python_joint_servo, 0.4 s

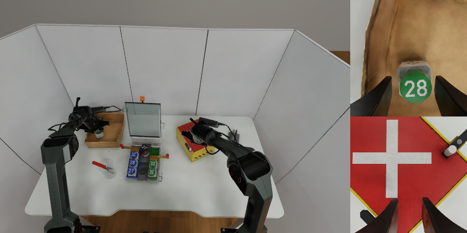R joints 26 109 -76 -25 46 59, 412 -173 142, 38 -12 -92, -29 -96 0, 25. L joints 10 140 -110 2 51 -5, 527 389 56, 24 5 -97, 20 -98 0, 46. Camera -103 -45 923, 65 -1 -76, 1 -100 2
right.servo_j([0.460, 1.899, -1.327, -0.436, 0.801, 1.036])
right.gripper.move(0.025)
left.servo_j([0.174, 2.435, -1.923, 0.037, 0.893, -0.083])
left.gripper.move(0.046)

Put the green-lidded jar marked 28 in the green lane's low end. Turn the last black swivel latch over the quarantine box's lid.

right.servo_j([0.613, 1.872, -1.288, -0.484, 0.858, 1.226])
left.servo_j([0.174, 2.436, -1.922, 0.037, 0.888, -0.080])
left.gripper.move(0.047)
